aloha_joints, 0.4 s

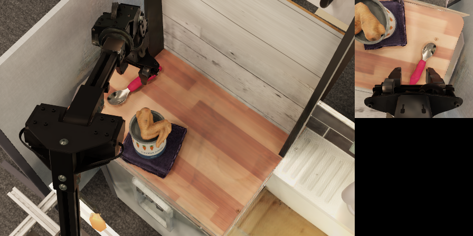R joints 33 25 -1 1 66 15, 315 213 108, -1 0 -100, -31 95 0, 38. Camera 36 -158 887, 31 29 -91, 69 -72 0
[0.581, 0.436, -0.021, 0.019, 1.148, 0.268, 0.76]

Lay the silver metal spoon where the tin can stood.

[0.604, 0.642, -0.118, 0.022, 1.053, 0.691, 0.77]
